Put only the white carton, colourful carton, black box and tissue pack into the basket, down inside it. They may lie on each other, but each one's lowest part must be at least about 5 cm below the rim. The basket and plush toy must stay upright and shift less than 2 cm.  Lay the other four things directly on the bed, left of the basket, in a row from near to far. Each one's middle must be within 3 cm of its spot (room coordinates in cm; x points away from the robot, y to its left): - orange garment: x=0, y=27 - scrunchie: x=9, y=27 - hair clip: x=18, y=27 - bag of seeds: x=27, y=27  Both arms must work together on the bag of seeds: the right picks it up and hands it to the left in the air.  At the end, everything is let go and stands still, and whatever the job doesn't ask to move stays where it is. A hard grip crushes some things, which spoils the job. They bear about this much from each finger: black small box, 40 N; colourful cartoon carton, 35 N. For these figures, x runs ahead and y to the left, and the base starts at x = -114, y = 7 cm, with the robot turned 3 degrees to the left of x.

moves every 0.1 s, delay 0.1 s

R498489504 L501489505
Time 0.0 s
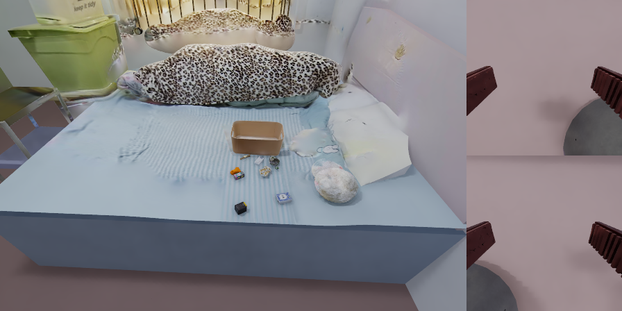C541 R602749283500595532600500499092e605643174 L402746268501594533600498502092e396636160 E500540

R498477507 L500478511
R496463511 L502465518
R495454513 L503455523
R493447516 L503449526
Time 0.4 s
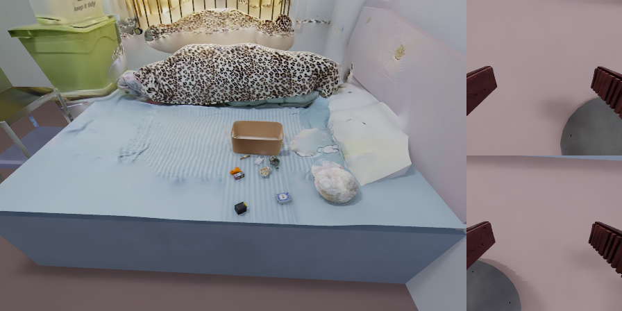C541 R600735287500595532600500500092e604643175 L404732274501594533600498503092e396637162 E500540

R492442517 L504445528
R492441518502500500500 L504444528501501501500
R492441519 L504444528
R492441518 L504443529
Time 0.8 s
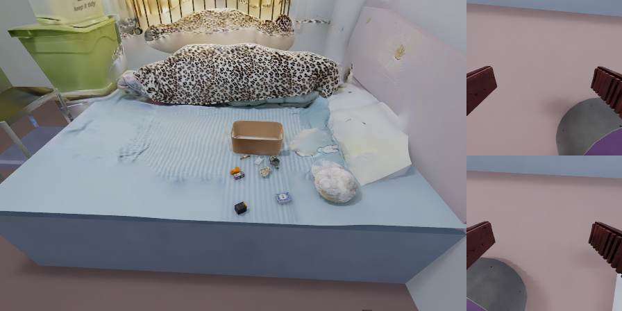C541 R596710295500594533600500500092e603645180 L406708286501594533600498502092e397641171 E500540

R492440519 L505442530
R492440519 L505442530501501501500
R491439520502499500500 L505442531
R492441519 L504443530
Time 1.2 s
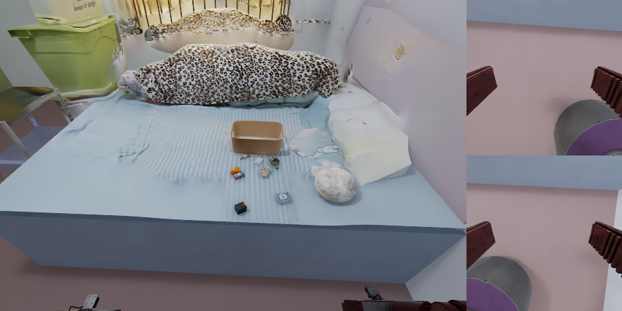C541 R592688301500594533600500500092e602647192 L408687296500594533600499502092e398645186 E500540

R492441519 L504442530501500502500
R492446518 L504446528
R492451516 L504451525e512498557
R495464511 L502464519e510496542
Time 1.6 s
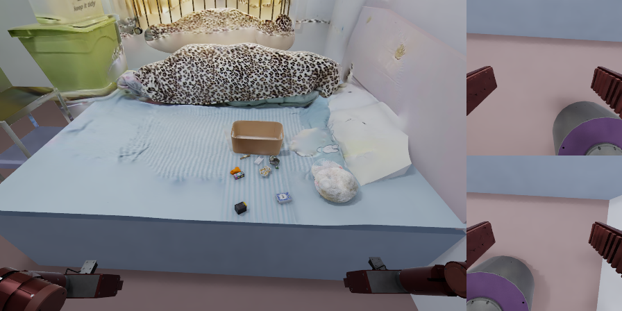C541 R589661309500594534600500501092e600647213 L411662308499594534600500501092e401647211 E500540

R497473509 L502473515
R499487505 L500487507
R500496502 L499496502
L498499500
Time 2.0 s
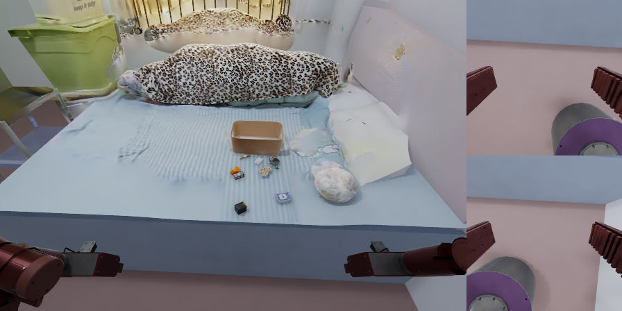C541 R588654312500594534600500501092e599646222 L412655312500594535600500501092e403646222 E500540

L498500500
L498500500
L498500501
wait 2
B505501499
B510502498
B514504498
B517505498
B519506497
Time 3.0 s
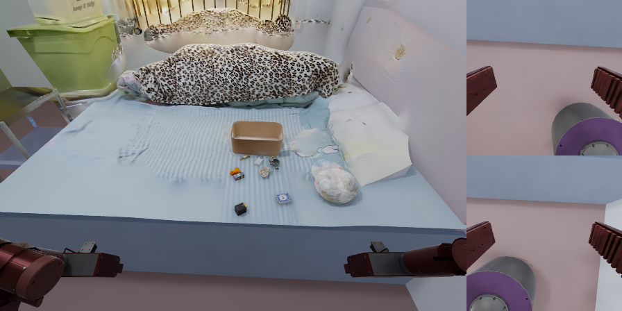C540 R587654318499594535600500501092e599645227 L412654317499594535600500502092e403645226 E500540

B519506497
B519506497
B519507497
B519507497
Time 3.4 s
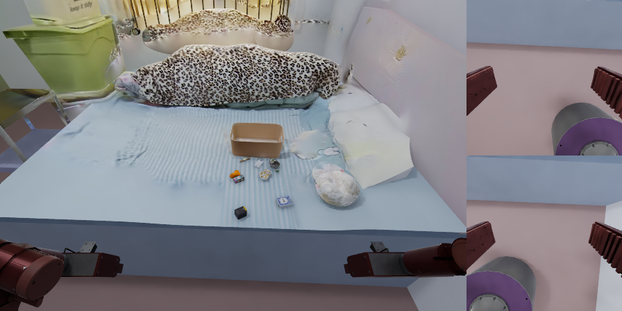C540 R587652314500594535600500499092e597644223 L412653316500594534600500500092e402644225 E500540

B519507497
B519507497
B519506497
B519506497
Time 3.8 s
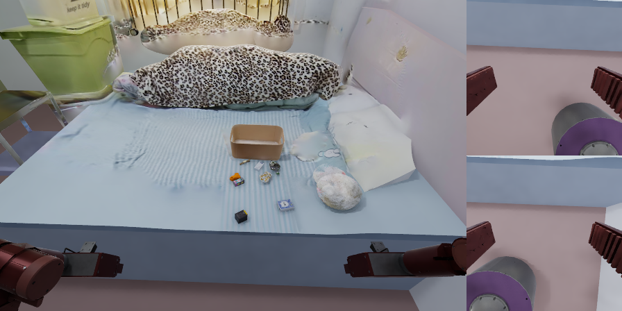C540 R588657311500594535600500500092e598649221 L412658313500594534600500500092e403649222 E500540

B519506497
B519506497
B519507497
B519507497
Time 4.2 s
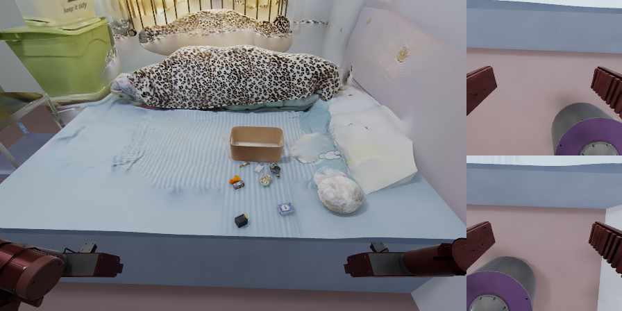C541 R586654314499594535600500500092e597646224 L411655315500594534600500501092e402646224 E500540

B519507497
B519507497
B519506497
B519506497
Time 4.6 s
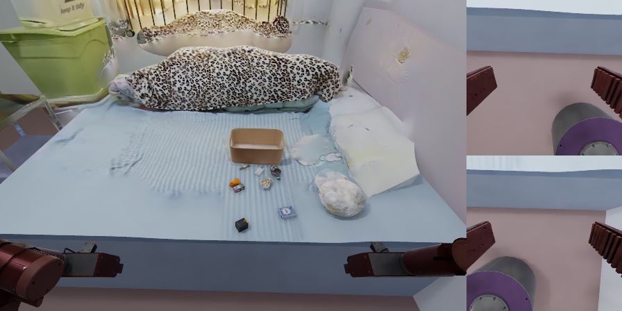C540 R586653315499594535600500501092e597645225 L410654315499594534600500501092e402645224 E500540

B519506497
B519507497
B519507497
B519507497
